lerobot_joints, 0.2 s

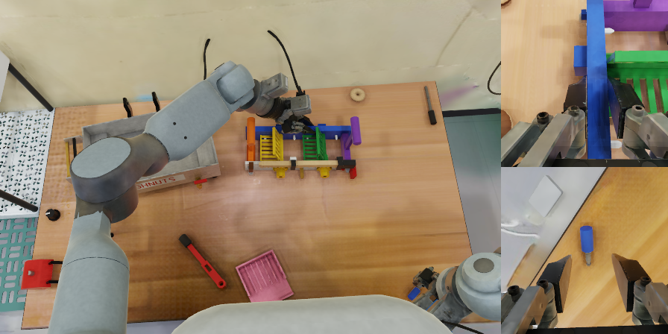R joints -53 -20 -30 141 -24 -14 -44, 147 -363 71, 6 -7 -100, 80 60 0, 38. L joints -6 -83 61 -43 -41 10 52, 580 -169 48, -3 -70 -71, -100 4 0, 16. Camera 101 26 965, 38 -2 -92, -6 -100 0
{"right_j1.pos": -53.4, "right_j2.pos": -19.9, "right_j3.pos": -30.1, "right_j4.pos": 141.4, "right_j5.pos": -23.5, "right_j6.pos": -14.1, "right_j7.pos": -43.5, "right_grip.pos": 37, "left_j1.pos": -6.0, "left_j2.pos": -82.7, "left_j3.pos": 60.7, "left_j4.pos": -43.1, "left_j5.pos": -40.7, "left_j6.pos": 10.3, "left_j7.pos": 51.6, "left_grip.pos": 16}

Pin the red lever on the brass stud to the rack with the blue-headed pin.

{"right_j1.pos": -53.8, "right_j2.pos": -20.0, "right_j3.pos": -30.9, "right_j4.pos": 141.5, "right_j5.pos": -24.0, "right_j6.pos": -14.5, "right_j7.pos": -43.1, "right_grip.pos": 37, "left_j1.pos": -6.0, "left_j2.pos": -82.7, "left_j3.pos": 60.7, "left_j4.pos": -43.1, "left_j5.pos": -40.7, "left_j6.pos": 10.3, "left_j7.pos": 51.6, "left_grip.pos": 0}
